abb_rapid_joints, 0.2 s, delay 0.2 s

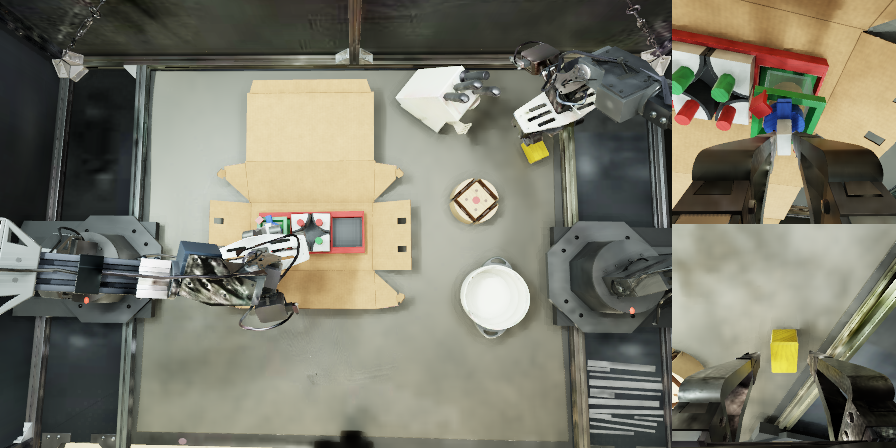R joints -66 3 33 -2 61 3, 259 -350 52, -13 -6 -99, 40 -92 1, 44. L joints -5 5 30 26 64 62, 70 150 79, 37 6 -93, -21 98 -3, 10. Camera 4 4 860, 10 3 -99, 2 -100 -3
T_ROB_R: MoveAbsJ [-66.0,3.1,33.3,-2.0,60.8,2.9], vmax, fine, tool0;
T_ROB_R: g_MoveTo 43.8;
T_ROB_L: MoveAbsJ [-4.9,5.3,29.6,26.0,63.9,62.0], vmax, fine, tool0;
T_ROB_L: g_MoveTo 10.2;

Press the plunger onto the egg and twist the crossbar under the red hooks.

T_ROB_R: g_MoveTo 44.1;
T_ROB_L: MoveAbsJ [-4.1,6.9,28.4,24.0,65.3,59.5], vmax, fine, tool0;
T_ROB_L: g_MoveTo 0.0;
